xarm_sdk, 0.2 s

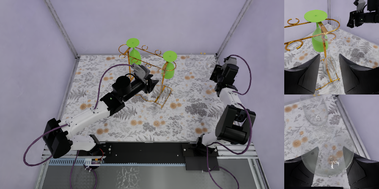R 421 -446 172, 86 -30 -41, -32 -95 1, 53. L 285 -32 322, 65 -76 2, -76 -65 1, 40. Camera -169 19 940, 50 1 -86, 1 -100 -1
right.set_servo_cartesian([421.3, -445.6, 171.9, 178.2, -65.7, -17.0])
right.set_gripper_position(494)
left.set_servo_cartesian([285.0, -31.6, 322.3, 20.6, -88.5, 109.6])
left.set_gripper_position(379)

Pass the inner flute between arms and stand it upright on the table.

right.set_servo_cartesian([426.0, -447.7, 171.2, 179.7, -67.2, -18.3])
right.set_gripper_position(372)
left.set_servo_cartesian([286.3, -28.8, 307.0, 185.3, -89.0, -54.2])
left.set_gripper_position(376)
